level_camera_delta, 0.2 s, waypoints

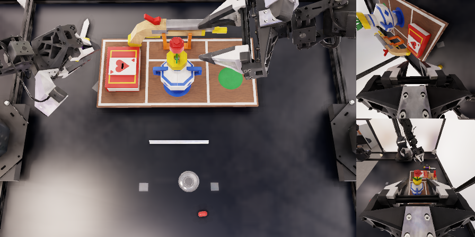R 45 456 276, -94 35 1, 0 -2 100, 58. L -204 583 322, 60 67 43, -66 72 -19, 37. Camera 693, -1 96 27, 100 1 0

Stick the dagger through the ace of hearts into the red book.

R500500500500500500501 L477515516504510532499
